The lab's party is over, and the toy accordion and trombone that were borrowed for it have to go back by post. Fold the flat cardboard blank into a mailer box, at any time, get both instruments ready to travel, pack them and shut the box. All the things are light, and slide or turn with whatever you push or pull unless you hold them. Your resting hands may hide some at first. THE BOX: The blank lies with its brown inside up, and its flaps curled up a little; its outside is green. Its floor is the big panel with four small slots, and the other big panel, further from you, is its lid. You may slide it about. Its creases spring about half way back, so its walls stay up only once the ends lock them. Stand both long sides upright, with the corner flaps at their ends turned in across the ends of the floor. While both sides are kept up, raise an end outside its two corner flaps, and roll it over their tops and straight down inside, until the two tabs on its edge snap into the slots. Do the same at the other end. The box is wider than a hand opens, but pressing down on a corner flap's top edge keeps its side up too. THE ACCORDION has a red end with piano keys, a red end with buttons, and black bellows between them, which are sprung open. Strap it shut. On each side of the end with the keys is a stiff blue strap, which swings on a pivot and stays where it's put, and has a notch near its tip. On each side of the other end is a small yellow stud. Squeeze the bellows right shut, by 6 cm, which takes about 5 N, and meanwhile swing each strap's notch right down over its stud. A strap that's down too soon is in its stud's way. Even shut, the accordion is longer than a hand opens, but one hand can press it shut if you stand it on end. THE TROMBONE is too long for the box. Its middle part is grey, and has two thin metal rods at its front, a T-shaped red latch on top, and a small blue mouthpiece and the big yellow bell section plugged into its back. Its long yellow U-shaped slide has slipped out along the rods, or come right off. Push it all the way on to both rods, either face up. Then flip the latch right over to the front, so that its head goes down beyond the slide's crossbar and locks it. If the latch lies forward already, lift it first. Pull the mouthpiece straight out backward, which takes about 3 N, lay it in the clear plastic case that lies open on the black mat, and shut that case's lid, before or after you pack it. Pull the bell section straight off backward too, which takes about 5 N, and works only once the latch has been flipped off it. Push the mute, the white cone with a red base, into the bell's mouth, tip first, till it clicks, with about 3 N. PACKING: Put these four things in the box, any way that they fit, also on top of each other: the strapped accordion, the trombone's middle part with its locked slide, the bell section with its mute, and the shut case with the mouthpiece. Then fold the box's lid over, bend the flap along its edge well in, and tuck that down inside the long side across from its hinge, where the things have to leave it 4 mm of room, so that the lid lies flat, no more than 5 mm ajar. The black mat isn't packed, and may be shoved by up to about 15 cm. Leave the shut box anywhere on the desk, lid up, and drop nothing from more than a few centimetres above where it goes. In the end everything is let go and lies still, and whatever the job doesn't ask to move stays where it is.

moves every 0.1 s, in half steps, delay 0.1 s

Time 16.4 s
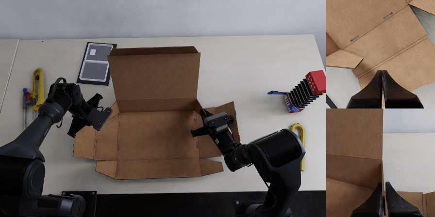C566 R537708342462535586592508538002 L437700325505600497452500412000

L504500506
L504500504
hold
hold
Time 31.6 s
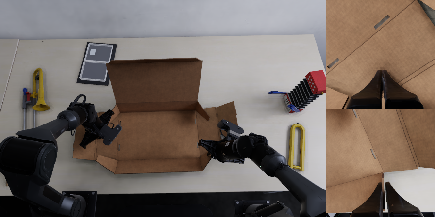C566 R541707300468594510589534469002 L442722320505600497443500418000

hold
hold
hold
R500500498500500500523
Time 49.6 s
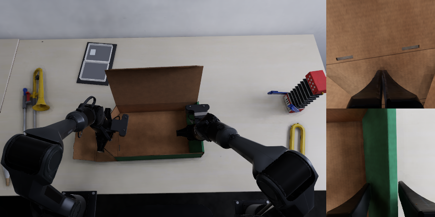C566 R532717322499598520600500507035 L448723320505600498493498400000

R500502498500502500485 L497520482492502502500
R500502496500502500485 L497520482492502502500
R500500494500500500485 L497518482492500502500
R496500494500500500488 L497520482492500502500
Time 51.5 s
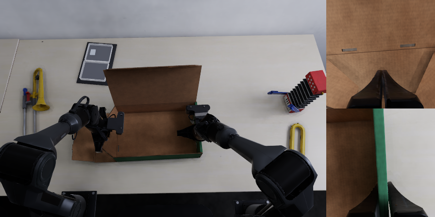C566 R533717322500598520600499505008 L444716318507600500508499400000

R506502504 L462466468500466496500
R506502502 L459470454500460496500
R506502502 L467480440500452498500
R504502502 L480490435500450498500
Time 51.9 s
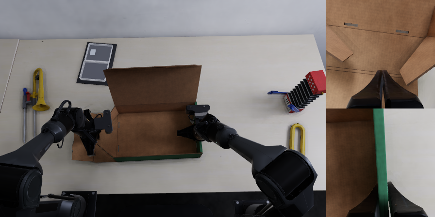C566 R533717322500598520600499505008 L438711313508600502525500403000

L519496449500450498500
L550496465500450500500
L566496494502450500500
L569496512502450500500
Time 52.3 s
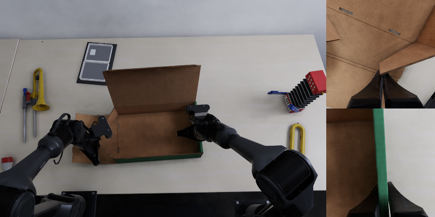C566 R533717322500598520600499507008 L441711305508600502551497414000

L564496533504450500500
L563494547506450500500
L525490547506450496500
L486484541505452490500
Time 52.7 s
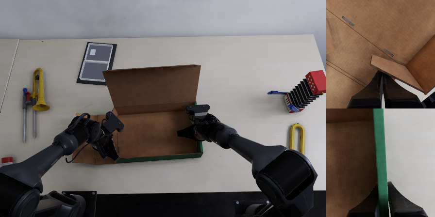C566 R533717322500598520600499507008 L451711307506600502573497431000

L450480531505456486500
L431478524503456482500
L449480515503470486500
L444482507501472488500
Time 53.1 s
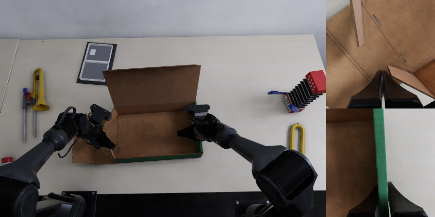C566 R533717322500598520600499507008 L442708313513599506589492455000

L434482504499468486500
L446484501499474488500
L444482501499474486500
L436478506501470486500
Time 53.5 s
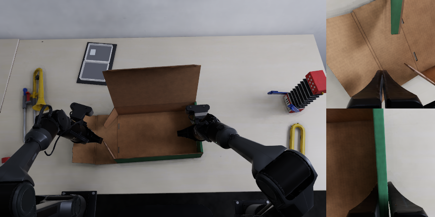C566 R533717322500598520600499507008 L433707313517598507594486469000

L448480507501474488500
L443476511503472488500
L433474514503468486500
L445480511501476490500
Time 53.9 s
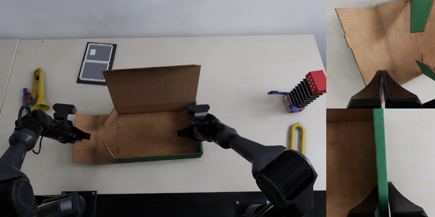C566 R533717322500598520600499507008 L422704314524597510597478488000

L451492511501478490500
L448502509499476488500
L454524509499478488500
L466542510501484490500
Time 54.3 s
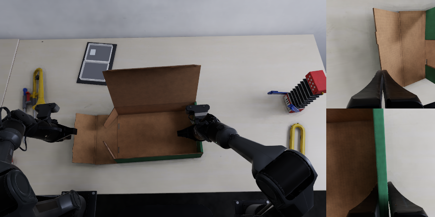C566 R533717322500598520600499507008 L415704314527595512596472500000

L487558511504492492500
L498568508504496494500
L522554505503498488500
L538532504503498482500
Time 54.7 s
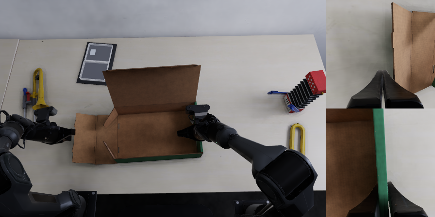C566 R533717322500598520600499507008 L413713315533594513594467504000

L552516505503498478500
L558510505503498476500
L564512504503500476500
L572516502501502476500
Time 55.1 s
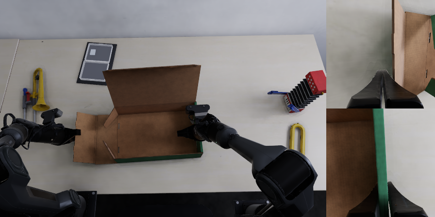C566 R533717322500598520600499507008 L421716316544588516589455506000

L574516500501502476500
L570516500501502478500
L558494501501502482500
L546472499501500486500
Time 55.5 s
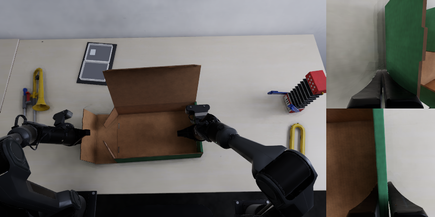C566 R533717322500598520600499507008 L431718317553583516584445505000

L540454498499500486500
L542442496499500484500
L538452494499502486500
L540456494499506486500
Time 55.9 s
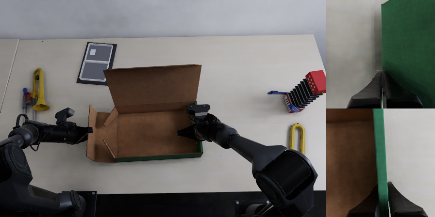C566 R533717322500598520600499506008 L435712318557580518580441507000

L540460494499506486500
L540462494499506486500
L532472494499506490500
L530474496499504490500
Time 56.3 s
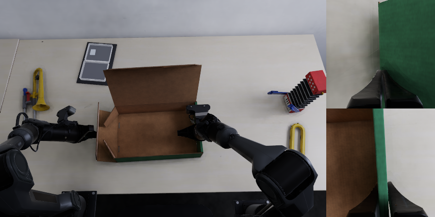C566 R533717322500598520600499506008 L438709317560578518578438506000

L528476496499504490500
L530478496501504490500
L530478496501504490500
L532476496501504490500
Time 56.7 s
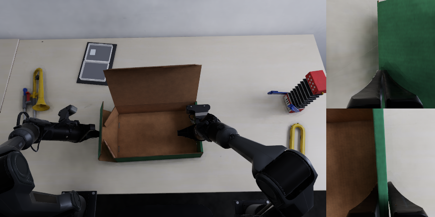C566 R533717322500598520600499506008 L441707318562576518577436506000

L532476496499504490500
L528480494499504490500
L522484495500502492500
L518486495500504494500
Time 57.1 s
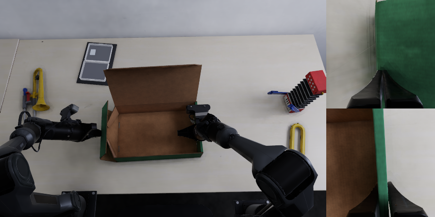C566 R533717322500598520600499506008 L443705318564575518575434506000

L516486495500504494500
L516486495500504494500
L516486495502504494500
L512490497
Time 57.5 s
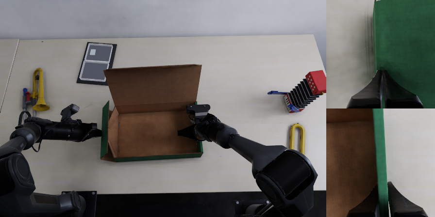C566 R533717322500598520600499506008 L444705318565574517574433506000

L506494498
hold
hold
hold
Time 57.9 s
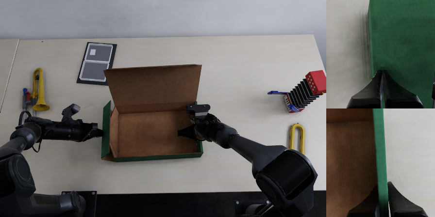C566 R533717322500598520600499506008 L445703317566573517573432505000

hold
L492508494500498494540
L485514491499496486540
L500516492499496484540
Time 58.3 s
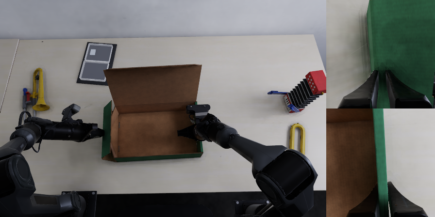C566 R533717322500598520600499506008 L445703317568572517572431503021

L514518493497498488524
L530516498498498498510
L540514500496498506500
L542512500495498516500
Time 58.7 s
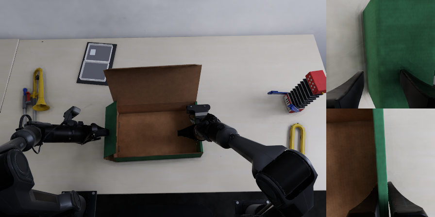C566 R533717322500598520600499506008 L448704317572567518568427503054

L538506500495496526500
L534506502496494534500
L528506504494494540500
L522510507497494546500
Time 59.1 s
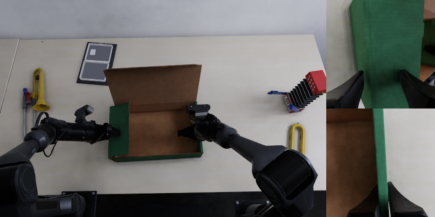C566 R533717322500598520600499506008 L456704316563576516576436504054

L519510511499494550500
L515514511499494552500
L509514512499494550500
L503516512501494550500
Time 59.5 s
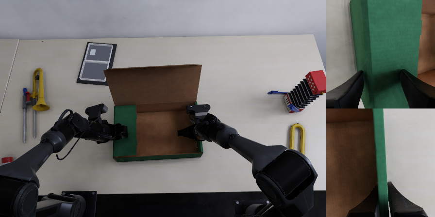C566 R533717322500598520600499506008 L461706316537592514592462505054

L501516514501494548500
L499522514501494546500
L497528514500494542500
L491532515502496532500
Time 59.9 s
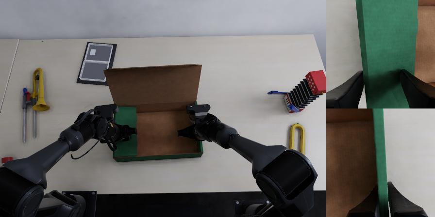C566 R533717322500598520600499506008 L462709315512599512599487505055

L487532515503496524500
L485530515503498516500
L485522515505498510500
L485518515504498506500
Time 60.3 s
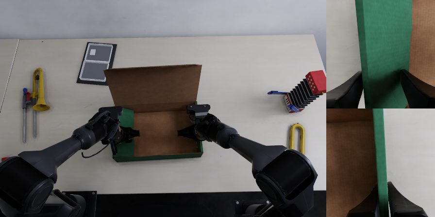C566 R533717322500598520600499506008 L460713315501599511600498506055

L483516513
L481518513
L479520511
L481516511
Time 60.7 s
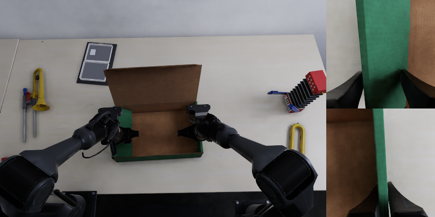C566 R533717322500598520600499506008 L459714315501599512600498506055

L485514511
L487512511
L487510511
L487510511
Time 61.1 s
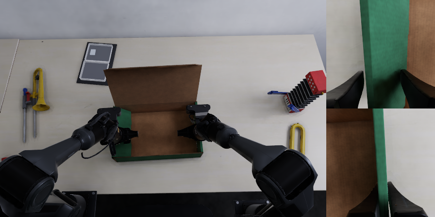C566 R533717322500598520600499506008 L458714315501599512600498506055

L489510511
L490508509
L494504508
L498502506
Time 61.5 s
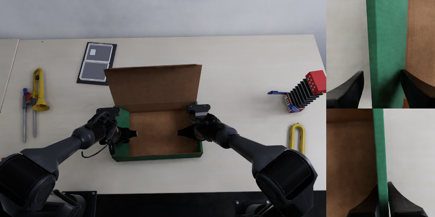C566 R533717322500598521600499505008 L457715316500599512600499507055

hold
hold
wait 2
L500502500500500500492
L500504500500500500492
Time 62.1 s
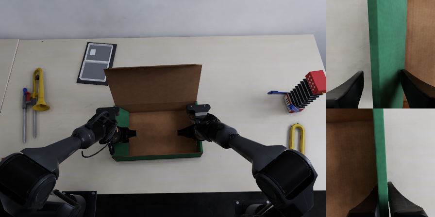C566 R533717322500598521600499505008 L456716316500599513600499506053

L500506500500500500485
L500508498498500500485
L500506498498500502485
L498504496498500502485
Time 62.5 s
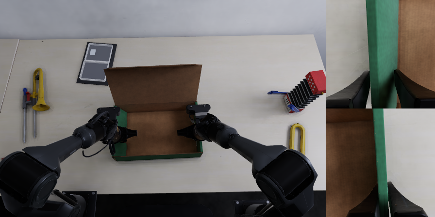C566 R533717322500598521600499505008 L457717317500599513600499506034

L498500496498500502485
L500500496500500500485
L498500496498500500488
L502498496500500500490
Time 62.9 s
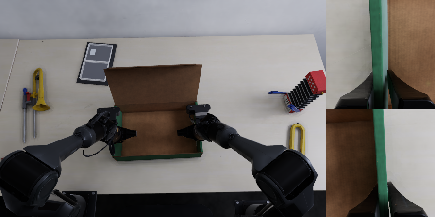C566 R533717322500598521600499505008 L456717317499599513600500506014

L504498496500500500491
L504498498500500498492
L506498498500498498494
L504498498500498498495
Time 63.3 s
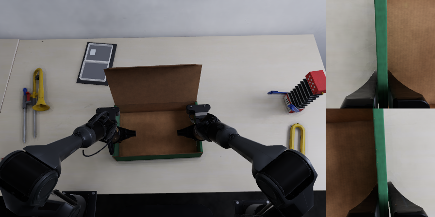C566 R533717322500598521600499505008 L455717317499599513600501506008

L504498498500498498495
L504498500
L504498500
L504498500
R507500514 L509498520500500498492
R514500531500502498492 L516498539500502498492
R519500545 L519498557500504500492
R519502551500506500492 L522498571502506500492
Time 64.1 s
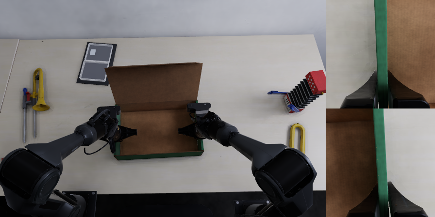C566 R534717324500598520600498506008 L457717319499599512600500506008

R519502551500508500492 L520500575504508500492
R519502551500508500492 L520500575504508500492
R519502549500508500492 L520500575504508500493
R519502549500508500492 L522500577504508500493
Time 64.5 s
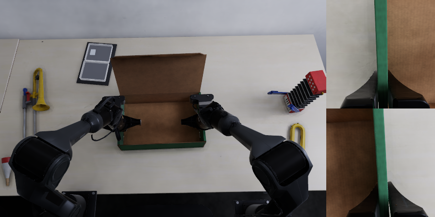C566 R537717334501598521600498503008 L460717330499599511600501504008

R519502549500508500492 L522500577504508498493
R519502549500508500492 L522500577504508498493
R519504549500508502492 L522500575504508498492
R519504549500508502492 L522500575504508500493
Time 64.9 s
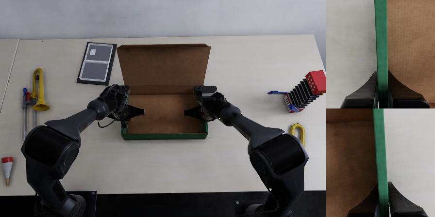C566 R540717342502598521600498500008 L463717340500599511600500501008

R517504545500506500492 L520502571504508500492
R514504539500506500492 L520502563504506500492
R512504533 L515502553504506500493
R507504522 L512502539504504498492
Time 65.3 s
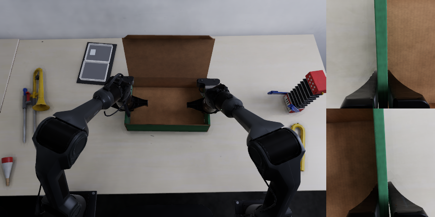C566 R543717348502598521600498498008 L465717348500599512600500499008

R505504518 L510504534504506498492
R505504516498504500492 L510504534
R505504516 L510504534
R505506514 L510504534504506500492
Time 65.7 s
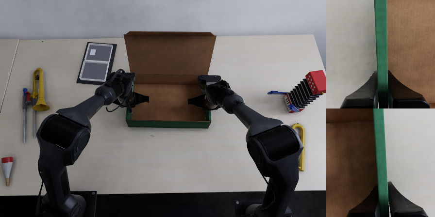C566 R544717351502598521600498498008 L466717351500599512600500499008

R505504514498506500492 L510504534504506500492
R505504514 L510504532504506500492
R505506510 L510504530
R504506506 L507504524
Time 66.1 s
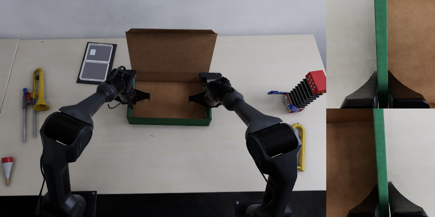C566 R545717354503598521600498497008 L467717354500599512600500498008

R502506502 L507504518
R500506500 L505504516
R500506500 L505504516
R500506500 L507504516
R500506500 L505504516
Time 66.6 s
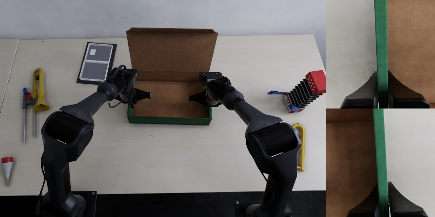C566 R545717354503598521600498497008 L467717355500599512600500497008

R500506500 L505504512
R500506500 L505504512
R500506498 L505504510
R500504498 L505504510
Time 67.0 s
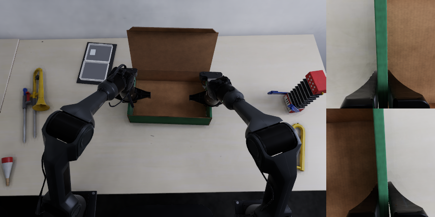C566 R545717354503598521600498496008 L467717356500599512600500497008

R498506498 L502504508
R498506498 L502504506
R498504498 L502504506
R500504498 L502504506
R500504498500500500540 L502502500500500500540
R498500500500498500540 L500498494498498500540
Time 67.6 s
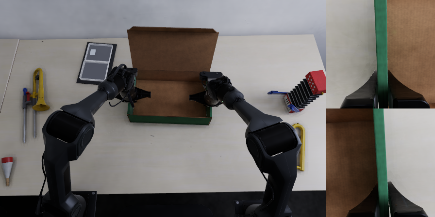C566 R545718354503598520600498496013 L468717356501599512600500496013

R498458500500498500540 L498460492498498500540
R496408504504498500540 L492418492498498500522
R496372506506498502540 L490386493498500502508
R494352508508498504530 L487370489
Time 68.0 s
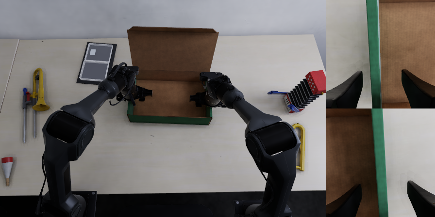C566 R546713353505598517600496496086 L470711357502599513600498496059

R502388508510508499513 L460406472
R510428503512516495500 L433446454496498502500
R516458501512524493500 L415478445494496500500
R514466505512518495500 L425490454494496500500
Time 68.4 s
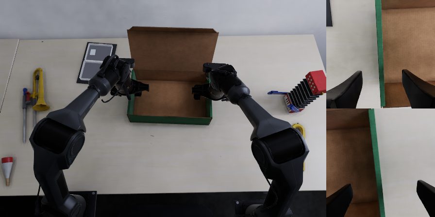C566 R547703353507598517599494490098 L466700354503599512600498495059

R518466505512518493500 L426492460
R526464505514520491500 L424492458500496498500
R532462504515524489500 L413494453
R526464505514518493500 L430492462
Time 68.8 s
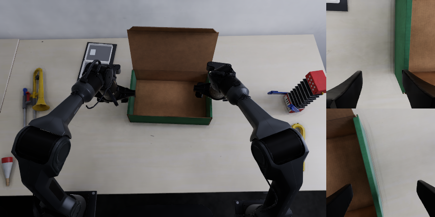C566 R550702354514597519597491478098 L455700347504599510600496497059

R530462506514518493500 L430494462498496500500
R536460508516520491500 L424496458
R543458510516524491500 L413498451498496498500
R535462508516518493500 L430498460
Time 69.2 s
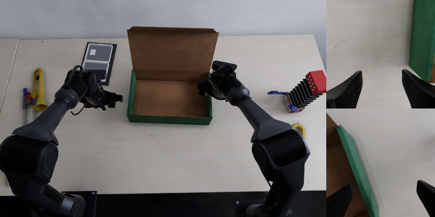C566 R555700354521596521594487468098 L444701342505599510600495498059

R539460510516520493500 L432498460500496500500
R545458512518522491500 L427500456502496500500
R553456511517524489500 L417502449
R543458510516520491500 L434500458500496500500
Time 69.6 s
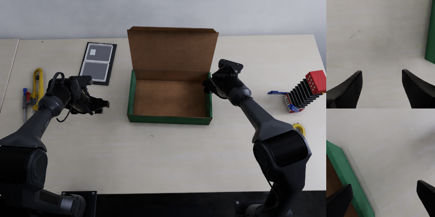C566 R560699355528593523589484457098 L433702337507599511600493500059

R544458508516520491500 L435500455500496498500
R549456509518520491500 L429502452
R557452509520524491500 L421504446502496498500
R546456507518518493500 L437502455
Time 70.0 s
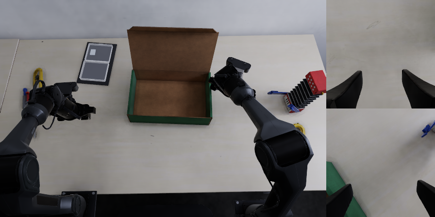C566 R568697356536590524581482445098 L420703331508599512600492503059

R548456507518518491500 L439500453502496500500
R550454507518520491500 L433502450502496500500
R558452507519524489500 L425504444504494500500
R548454505518520491500 L443502453
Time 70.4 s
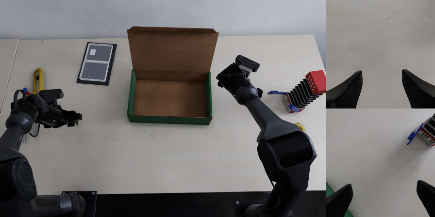C566 R574695357542587525575482437098 L411704326509599514599491504059

R548452503518518491500 L443500453502496502500
R552452503519520489500 L437500449502496502500
R560450503521522489500 L429502442504494502500
R550454503518518491500 L447502451
